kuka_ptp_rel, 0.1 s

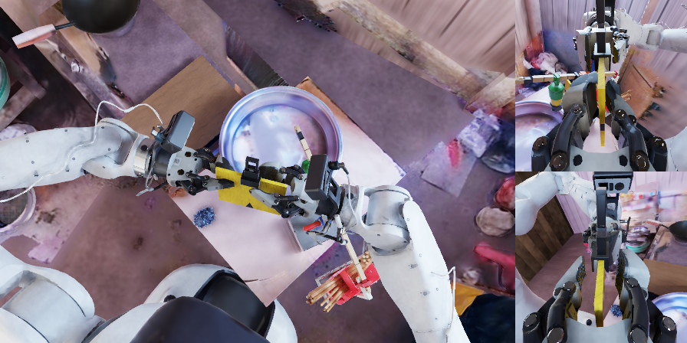R joints -11 -54 17 -92 15 -48 26, 366 77 446, -27 96 6, 93 28 -25, 38. L joints -61 -11 75 -123 7 -39 25, 348 125 424, 27 -96 6, -93 -25 26, 6. Camera 236 -1 1176, 19 12 -97, 51 -86 0

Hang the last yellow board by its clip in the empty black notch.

R: PTP_REL {A1 1.24, A2 0.58, A3 0.01, A4 0.53, A5 2.53, A6 -0.71, A7 1.65}
R: GRIP(38.4)
L: GRIP(0.0)
